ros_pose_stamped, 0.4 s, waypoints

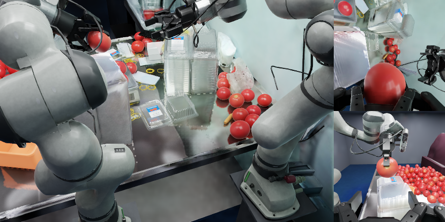R 403 17 497, 0 98 -20, 100 0 0, 88. L 400 179 482, 2 -79 -61, -1 -61 79, 64. Camera -538 251 1007, 70 -22 -68, -31 -95 0
right_pose: {position: {x: 0.4034, y: 0.0168, z: 0.4970}, orientation: {x: -0.550, y: -0.548, z: -0.446, w: 0.446}}
right_gripper: {position: 0.0880}
left_pose: {position: {x: 0.4003, y: 0.1792, z: 0.4815}, orientation: {x: 0.897, y: -0.001, z: 0.010, w: 0.442}}
left_gripper: {position: 0.0640}

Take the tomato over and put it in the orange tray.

right_pose: {position: {x: 0.4022, y: 0.0089, z: 0.4944}, orientation: {x: -0.553, y: -0.548, z: -0.443, w: 0.445}}
right_gripper: {position: 0.0882}
left_pose: {position: {x: 0.3981, y: 0.2417, z: 0.4720}, orientation: {x: 0.928, y: -0.007, z: 0.017, w: 0.372}}
left_gripper: {position: 0.0238}
